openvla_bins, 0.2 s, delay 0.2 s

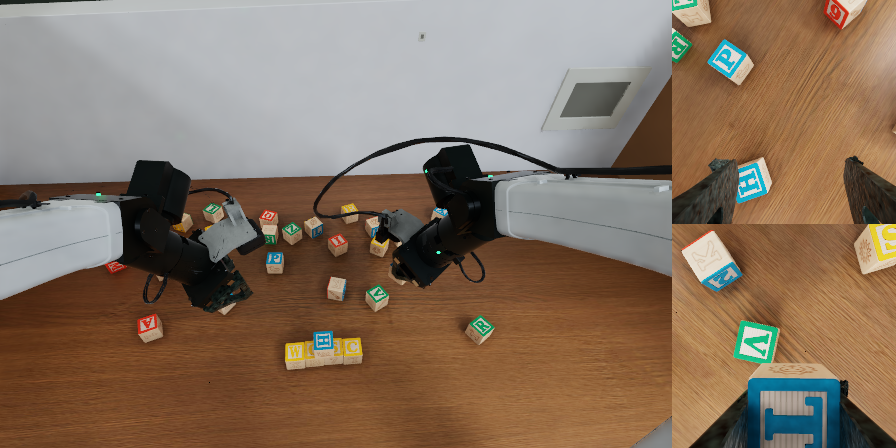R 113 74 596, -33 41 85, 71 -49 51, 29. L -160 91 571, 39 38 84, 60 59 -54, 60. Camera 569, 1 -72 -70

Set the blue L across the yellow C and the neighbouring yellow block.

109 151 118 126 99 98 48 124 131 139 131 117 117 149
